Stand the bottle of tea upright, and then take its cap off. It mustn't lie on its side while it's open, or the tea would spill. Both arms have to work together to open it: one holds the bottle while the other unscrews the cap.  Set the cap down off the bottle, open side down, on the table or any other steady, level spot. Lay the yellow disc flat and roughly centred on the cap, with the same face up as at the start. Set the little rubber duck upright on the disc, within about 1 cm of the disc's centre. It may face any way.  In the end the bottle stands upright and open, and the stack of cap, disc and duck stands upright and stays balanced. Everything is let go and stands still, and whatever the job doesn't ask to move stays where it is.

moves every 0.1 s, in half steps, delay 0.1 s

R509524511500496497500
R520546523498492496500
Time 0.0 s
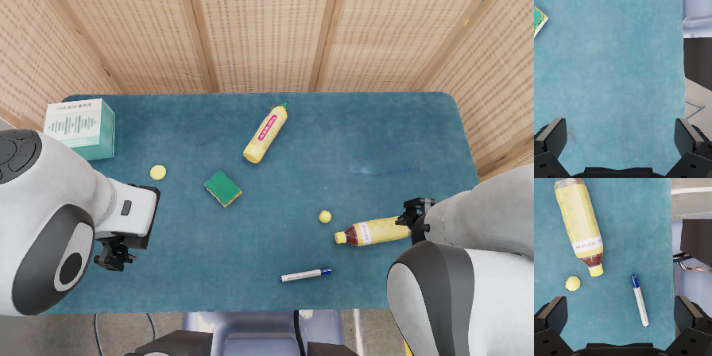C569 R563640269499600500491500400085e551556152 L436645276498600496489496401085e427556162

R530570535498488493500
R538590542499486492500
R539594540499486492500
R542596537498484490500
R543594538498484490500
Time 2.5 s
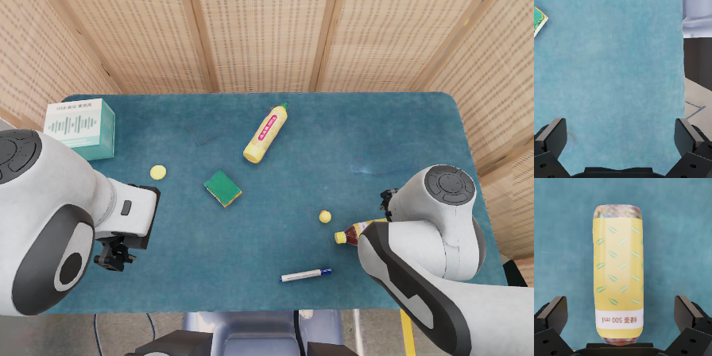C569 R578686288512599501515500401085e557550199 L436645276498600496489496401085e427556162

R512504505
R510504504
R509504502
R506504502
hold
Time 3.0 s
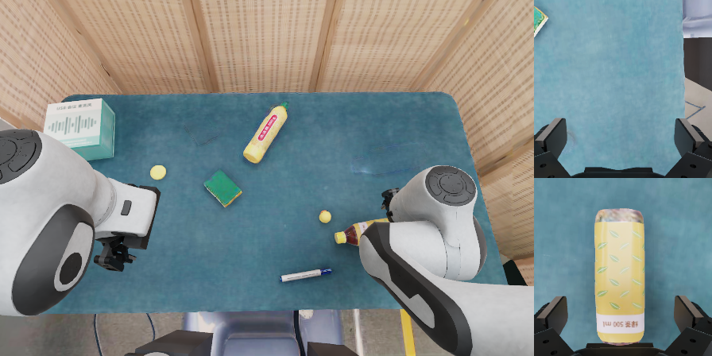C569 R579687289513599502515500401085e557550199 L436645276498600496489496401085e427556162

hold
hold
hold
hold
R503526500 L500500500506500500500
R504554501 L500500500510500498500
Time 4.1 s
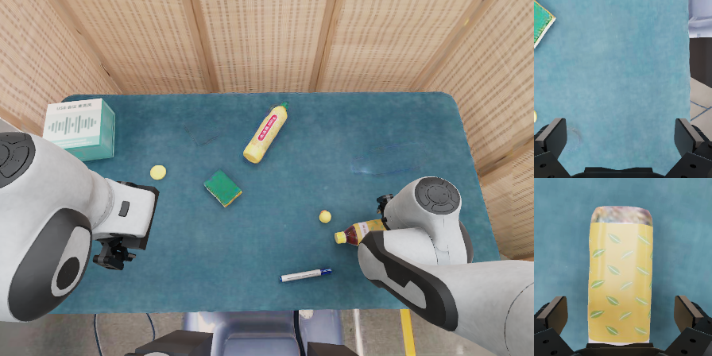C569 R581702289513599503519500402085e561554214 L436644277498600499489499401085e427557160

R498578506 L500508494
R498562509 L500506494
R495538509
R494518510
R492506509
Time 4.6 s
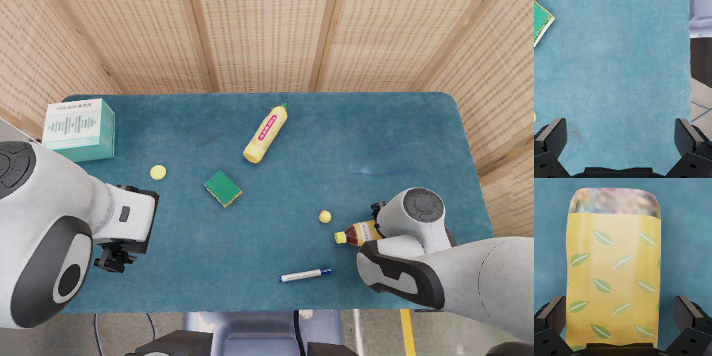C569 R582714289512599502519500402085e563559225 L436645276499600500490500401085e427558159

R492500506
R493498505501504499490
R492498503501504499490
R493498502501504499493
R494498500
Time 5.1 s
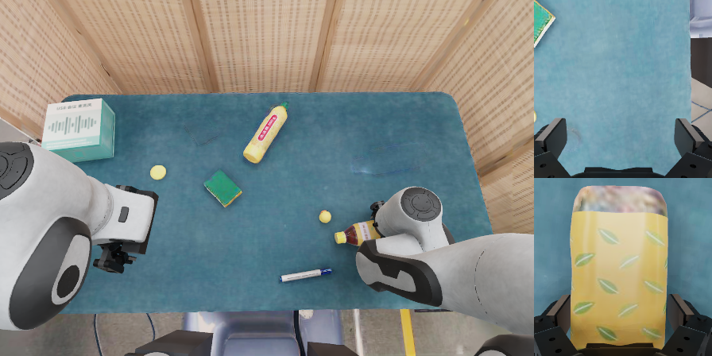C569 R581714289513599502517500402075e563559225 L436645276499600500490500401085e427558159

hold
hold
hold
hold
hold
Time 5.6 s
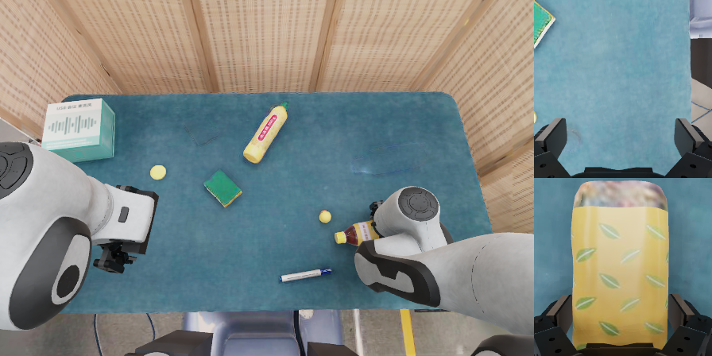C569 R581714289513599502516500401075e562559226 L436645276499600500489500401085e427558159

hold
R499500499500500500460
R499500499500500500460
R499500499500500500460
R499500499500500500460
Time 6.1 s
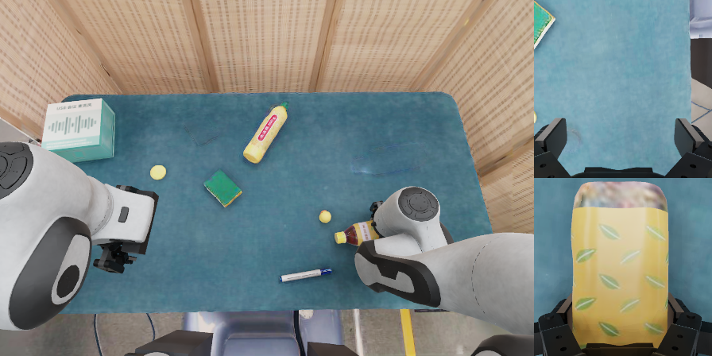C569 R581714289514599503517500401058e562559225 L436645276499600500489500401085e427558159

R499500499500500500460
R499500499500500500460
R499500499500500500460
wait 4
R499474499499500504490
R499450499498500509490
R491422498497502521490
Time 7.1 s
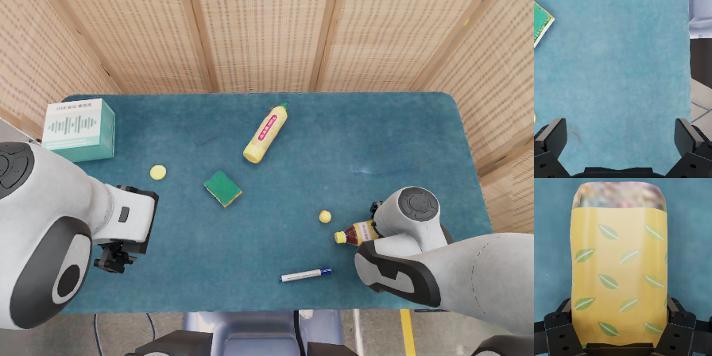C569 R580713290512599502515500401058e562558223 L436645276499600500489500401085e427558159

R490394496495500533490
R494392495496498531490
R480390493496496534490
R460396491497496537490
R451412494498496536490
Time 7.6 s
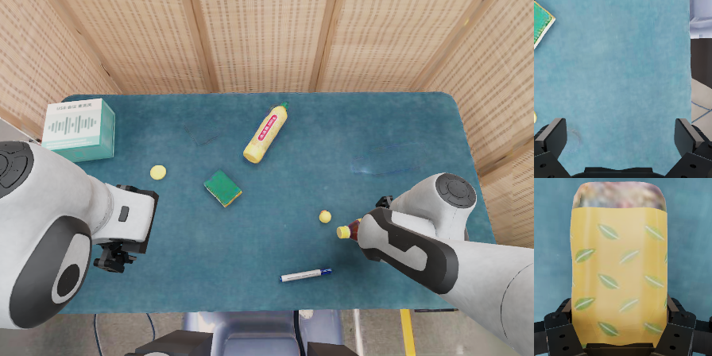C569 R577700288493600498512498401058e562554213 L436645277499600500489500401085e427558159

R433424497498496538490
R421434499498496541490
R425446500500496540490
R418452502501496541490
R409458503501498544490
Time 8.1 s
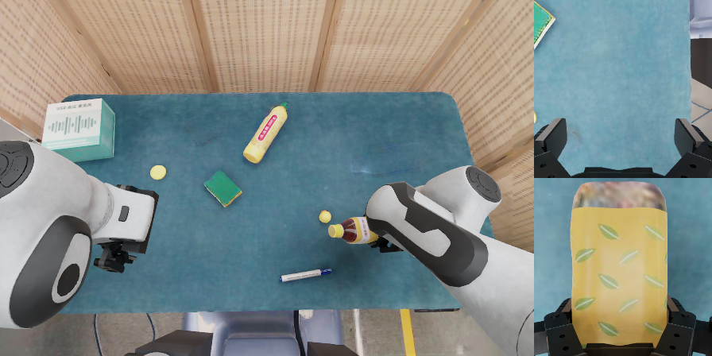C569 R565692285472596494510497401058e559551207 L436645277499600500489500401085e427557159

R417462504502498540490
R408462504503498542490
R401462506503498545490
R407462509503498542490
R403464510504498544490
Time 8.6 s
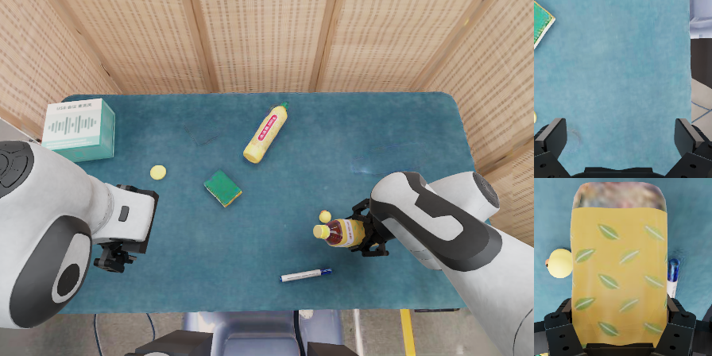C569 R549690282449586492508496400058e558551207 L436645277499600500489500401085e427557159

R397464511504498546490
R406468513507498544490
R402470512506498545490
R397470511506498548490
R404468512506498545490
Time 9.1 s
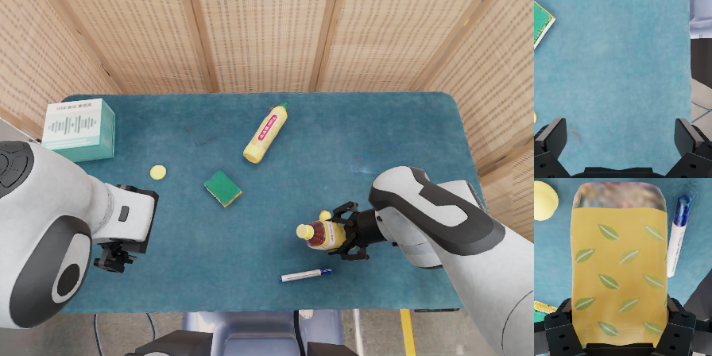C569 R535688280433574492507496400058e558552209 L436645277499600500489500401085e427557159

R402468512507500546490
R397466513507500549490
R406466516507500546490
R402466515509502548490 L526502501500506500500
R396464515509502550490 L550504501500514500500
